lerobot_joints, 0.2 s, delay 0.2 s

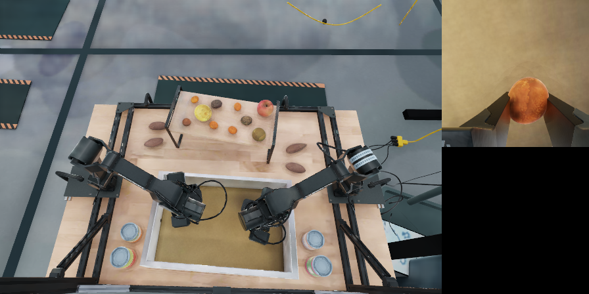R joints 23 109 72 -51 4 41, -125 -137 44, 4 7 -100, 95 -31 2, 23. L joints -19 106 68 -57 -17 -31, -59 158 48, 30 -3 -95, 94 16 30, 39. Camera -321 7 1013, 45 1 -89, 2 -100 0
{"right_j1.pos": 23.1, "right_j2.pos": 108.7, "right_j3.pos": 71.8, "right_j4.pos": -51.0, "right_j5.pos": 3.9, "right_j6.pos": 40.8, "right_grip.pos": 29, "left_j1.pos": -19.2, "left_j2.pos": 105.8, "left_j3.pos": 67.8, "left_j4.pos": -56.6, "left_j5.pos": -17.2, "left_j6.pos": -30.6, "left_grip.pos": 49}

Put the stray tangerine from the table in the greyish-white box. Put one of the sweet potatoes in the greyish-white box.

{"right_j1.pos": 23.2, "right_j2.pos": 111.5, "right_j3.pos": 69.9, "right_j4.pos": -46.0, "right_j5.pos": 3.7, "right_j6.pos": 41.1, "right_grip.pos": 21, "left_j1.pos": -18.9, "left_j2.pos": 106.5, "left_j3.pos": 65.1, "left_j4.pos": -52.7, "left_j5.pos": -17.7, "left_j6.pos": -30.4, "left_grip.pos": 40}
